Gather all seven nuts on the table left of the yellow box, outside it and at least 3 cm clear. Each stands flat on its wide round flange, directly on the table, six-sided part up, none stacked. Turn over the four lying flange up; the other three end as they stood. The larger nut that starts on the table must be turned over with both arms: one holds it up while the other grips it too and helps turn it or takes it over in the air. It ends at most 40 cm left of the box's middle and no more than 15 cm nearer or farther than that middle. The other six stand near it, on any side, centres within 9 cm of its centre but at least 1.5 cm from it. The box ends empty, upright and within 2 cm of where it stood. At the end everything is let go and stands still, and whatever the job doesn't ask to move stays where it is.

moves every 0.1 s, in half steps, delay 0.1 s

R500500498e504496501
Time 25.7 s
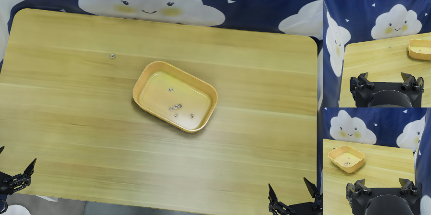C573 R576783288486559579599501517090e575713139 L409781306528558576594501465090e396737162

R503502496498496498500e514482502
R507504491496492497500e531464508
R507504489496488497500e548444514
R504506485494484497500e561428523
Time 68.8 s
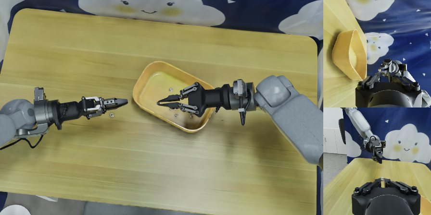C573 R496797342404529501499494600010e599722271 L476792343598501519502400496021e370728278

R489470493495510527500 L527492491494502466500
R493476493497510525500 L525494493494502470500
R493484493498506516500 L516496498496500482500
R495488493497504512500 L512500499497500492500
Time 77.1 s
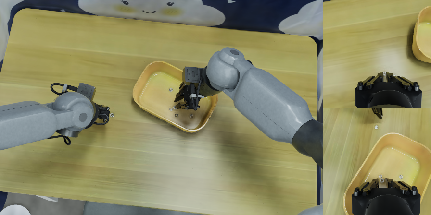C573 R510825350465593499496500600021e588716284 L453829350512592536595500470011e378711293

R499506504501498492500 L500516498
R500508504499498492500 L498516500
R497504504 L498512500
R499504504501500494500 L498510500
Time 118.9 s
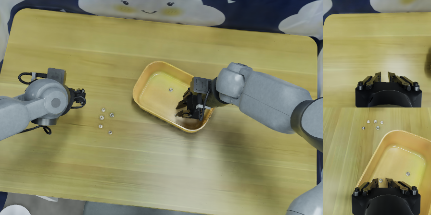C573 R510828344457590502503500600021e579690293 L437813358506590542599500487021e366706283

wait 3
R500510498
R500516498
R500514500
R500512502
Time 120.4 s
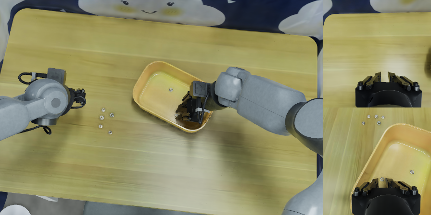C573 R510834344457590501503500600021e578694294 L437813358506590542599500487021e366706283

R500500502500500500485
R500500500500500500490
hold
hold
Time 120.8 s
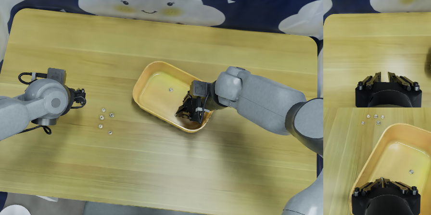C573 R510834344457590501503500600008e578694294 L437813358506590542599500487021e366706283

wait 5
R498490500
R498482500
R496452502
R493426505
R478404505
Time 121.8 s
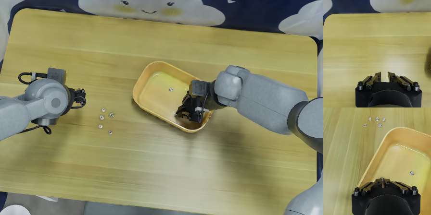C573 R510829343458591500503501600008e579691293 L437813358506590542599500487021e366706283

R466396504
R446422501
R431454498
R431476492
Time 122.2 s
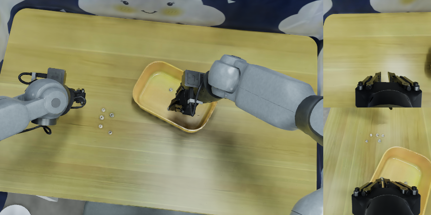C573 R503814343458591501504501600008e579681292 L437813358506590542599500487021e366706283

R426486491
R425494495
R416498490e468522518
R442500489e481524510
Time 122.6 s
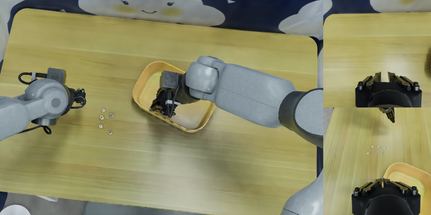C573 R490811342458591501504500600008e574681295 L437813358506590542599500487021e366706283

R442510491
R439524493
R424530489
R451518492
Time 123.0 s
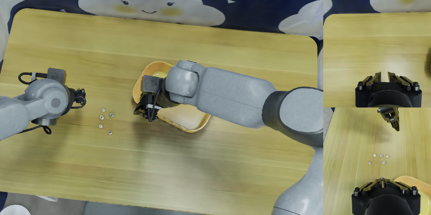C573 R478814340457590501503500600008e568686297 L437813358506590542599500487021e366706283

R455524495e481544508
R449536498e477558509
R436544490
R453530492
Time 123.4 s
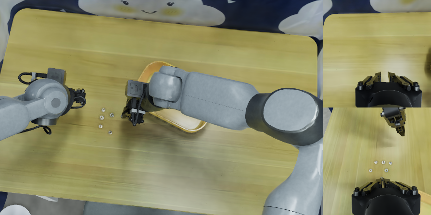C573 R469820339457590501503500600008e563693299 L437813358506590542599500487021e366706283

R467528496
R474530501
R475532497e488546499
R480526498e494544497
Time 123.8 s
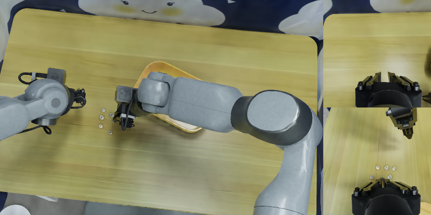C573 R463827338458591501503500600008e558700301 L437813358506590542599500487021e366706283

R484518498
R494516501
R496514500
R496512502
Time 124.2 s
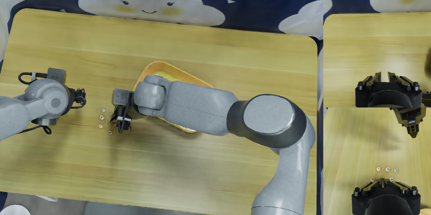C573 R461831337457590501503500600008e557705300 L437813358506590542599500487021e366706283

R498512502e503524496
R500514502e505526493
R498508500
R500506502
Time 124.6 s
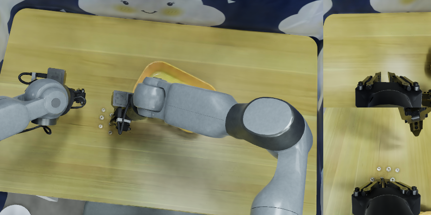C573 R460833337457590501502500600008e557709300 L437813358506590542599500487021e366706283

R500506504
R500504504498500500514
R500502502498500500514
R498500502500500500511e504508498
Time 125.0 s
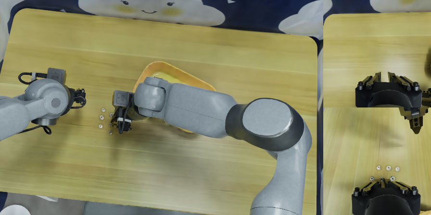C573 R461834337457590500503501600014e557710299 L437813358506590542599500487021e366706283

hold
hold
hold
hold
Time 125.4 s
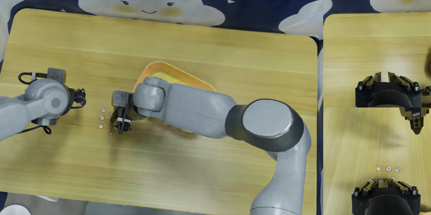C573 R460834337457590500503501600021e557710299 L437813358506590542599500487021e366706283

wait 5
R500492500
R500484500
R502464504
R507448507500502502500
R525434519502508502500
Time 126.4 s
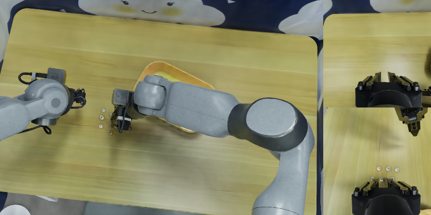C573 R461830337457590500503501600021e559708299 L437813358506590542599500487021e366706283

R542428529502514500500
R557424541502518500500
R566424546502520502500
R570446546502518502500
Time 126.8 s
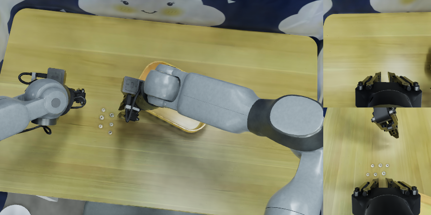C573 R469817342457590504513501599021e568700297 L437813358506590542599500487021e366706283

R568468544502516500500e537460487
R557482535500514500500e519462492
R557498535502512500500
R563510541502514500500
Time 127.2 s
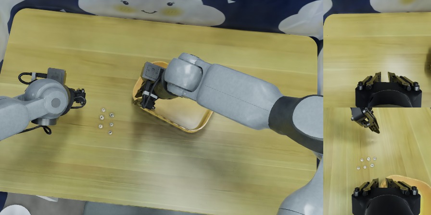C573 R481812350457590509523501597021e575694295 L437813358506590542599500487021e366706283

R561516537502514498500
R556528531500514498500e506498497
R552540530500514500500e500504500
R556544531502514498500
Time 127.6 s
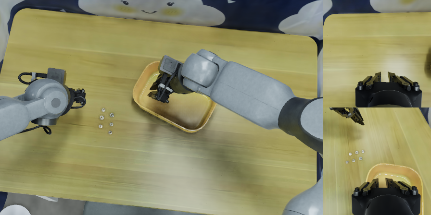C573 R492815356458590513532501595021e578695293 L437813358506590542599500487021e366706283

R545540525500512498500
R538536517498510500500
R530530516500508500500
R526524511500508500500
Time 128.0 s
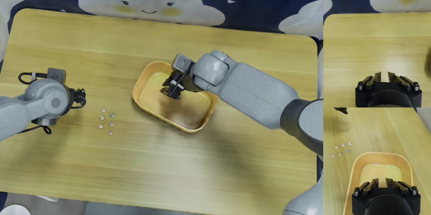C573 R500822362460590517539500592021e579698293 L437813358506590542599500487021e366706283

R519520508
R515516508e494500503
R513512506500504500500e493496505
R511510505
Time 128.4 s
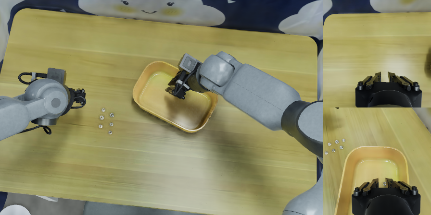C573 R504826363460590518543501590021e579699293 L437813358506590542599500487021e366706283

R509506507
R509506507500502498500
R507510505
R504508503
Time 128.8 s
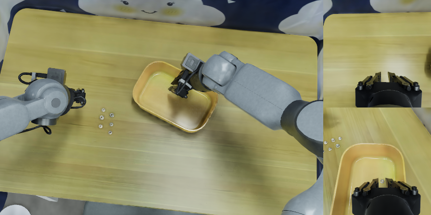C573 R506827365461590519544500590021e578699293 L437813358506590542599500487021e366706283

R502506500
hold
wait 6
R498510500500502500500
R498516500
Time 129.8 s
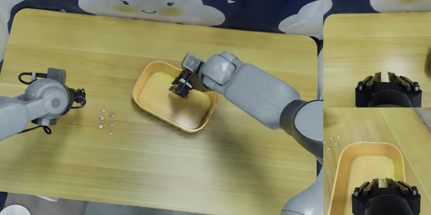C573 R506828365461590519544500590021e578700293 L437813358506590542599500487021e366706283

R498514500
R500510502
R500510502
R500514500
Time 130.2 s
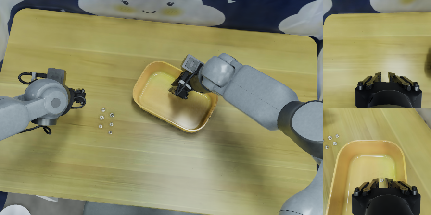C573 R506831365461590519545501589021e577702294 L437813358506590542599500487021e366706283

R500514500
R500510500
R500508502
R500508502
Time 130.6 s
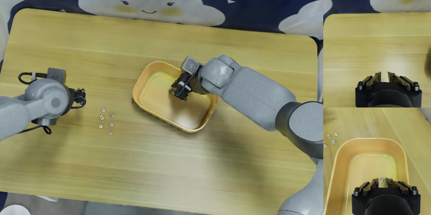C573 R506833365461590519545501589021e576703294 L437813358506590542599500487021e366706283

R502506500
hold
R500500502502500500485
R500500502502500500485
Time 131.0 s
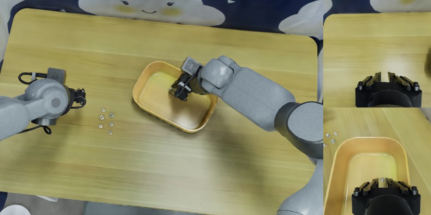C573 R506834365461590519545501589018e576704294 L437813358506590542599500487021e366706283

R500500500500500500491
hold
hold
hold
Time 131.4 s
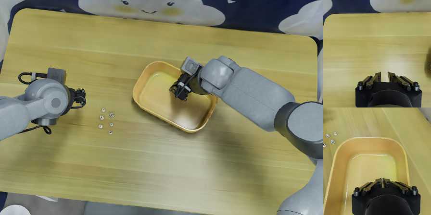C573 R506834365461590519545500589008e576704294 L437813358506590542599500487021e366706283

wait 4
R502490500
R500482500
R485460496500498502500
R471442493502494502500
R446426488502488502500
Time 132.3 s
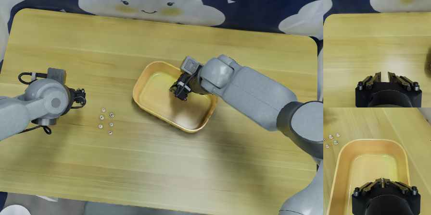C573 R505830364461590518544501590008e577701294 L437813358506590542599500487021e366706283

R427422483502484500500
R411424479502482502500
R404430474500480502500
R412452475500482500500
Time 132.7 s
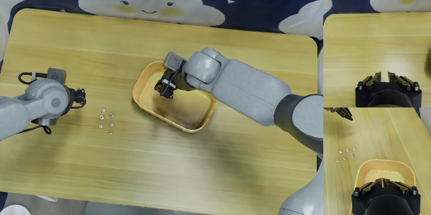C573 R492817360460590515535500594008e575694295 L437813358506590542599500487021e366706283

R417470478502484502500
R427484477500488502500
R431504478500488500500e454498516
R429520479500486500500e446510519
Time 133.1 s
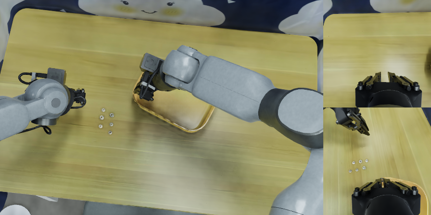C573 R478812355458590511526501597008e568691298 L437813358506590542599500487021e366706283

R441526481500486500500
R453542482500488500500
R462554487500488500500
R464558482500490500500
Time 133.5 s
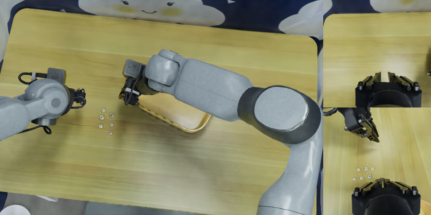C573 R467818353457590508518500598008e559695300 L437813358506590542599500487021e366706283

R478536489
R485530492500496500500e492538499
R494518501e500530498
R494510497
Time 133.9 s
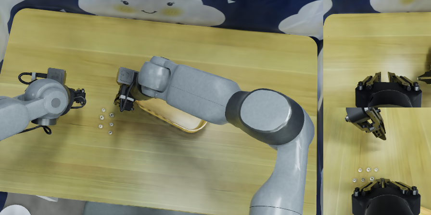C573 R464825351457590506513500599008e555701301 L437813358506590542599500487021e366706283

hold
hold
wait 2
R498502500500504500500
R498506500500510500500
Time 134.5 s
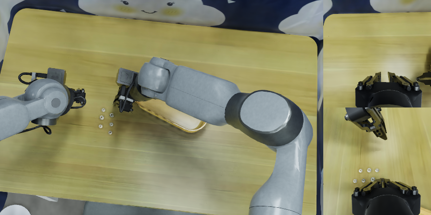C573 R463826351457590506514500599008e555703301 L437813358506590542599500487021e366706283

R494514499500520500500
R492520497498528500500
R487522492498528500500
R489520493498522500500
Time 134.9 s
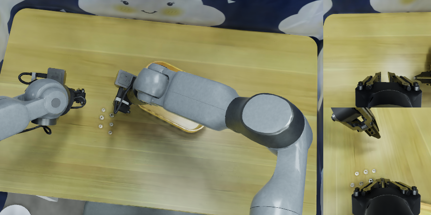C573 R463829352459590513529500596008e556706300 L437813358506590542599500487021e366706283

R489516491498518500500
R496508497500510500500
R495508493498506500500
R498510498500506500500
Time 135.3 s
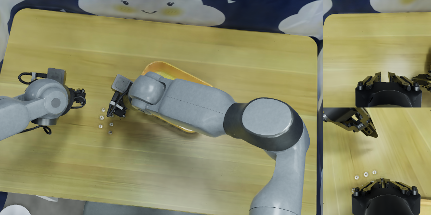C573 R461831351460590516539500592008e556710299 L437813358506590542599500487021e366706283

R498514500500506500500
R498510498
R498506500
R496504500e490492503
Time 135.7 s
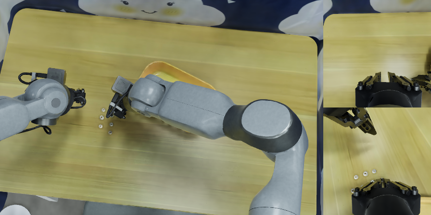C573 R461833351461590517541501591008e556712299 L437813358506590542599500487021e366706283

R496504500500500500514e490492503
R500502502502500498514
R500498504502500500511
hold
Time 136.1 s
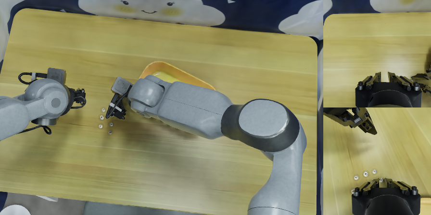C573 R461834351461590517542501591019e555711299 L437813358506590542599500487021e366706283

hold
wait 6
R500492500
R500482500
R504462498
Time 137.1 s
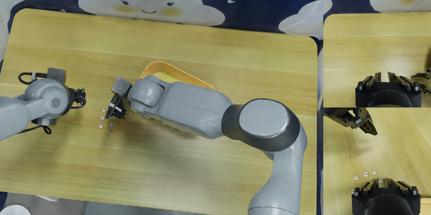C573 R461833351461590518541500591021e556710299 L437813358506590542599500487021e366706283

R508444497
R525426489
R542416481e556422493
R553412475e561412488
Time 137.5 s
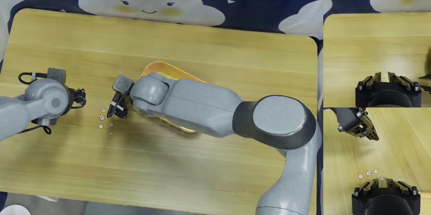C573 R464822348460590517541501591021e562703299 L437813358506590542599500487021e366706283

R561414474
R548436480
R535456486e523440487
R515478492e502458498
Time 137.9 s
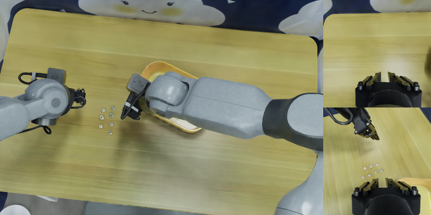C573 R473808343460590517541501591021e572690296 L437813358506590542599500487021e366706283

R508492501
hold
hold
hold
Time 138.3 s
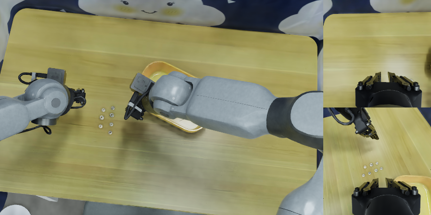C573 R475807343461590518542500591021e573685296 L437813358506590542599500487021e366706283

hold
hold
hold
hold
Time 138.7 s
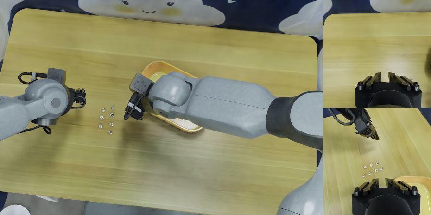C573 R475807343460590518541500591021e573685296 L437813358506590542599500487021e366706283

hold
hold
hold
hold
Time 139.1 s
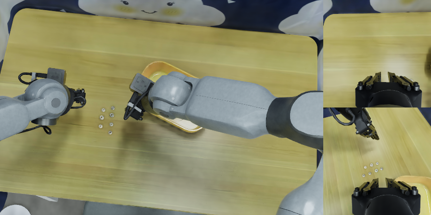C573 R475807343460590518541500591021e572685296 L437813358506590542599500487021e366706283

hold
hold
hold
hold
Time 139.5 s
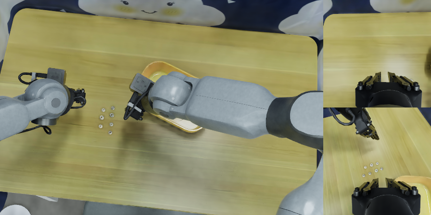C573 R475807343460590518541500591021e572685296 L437813358506590542599500487021e366706283

done
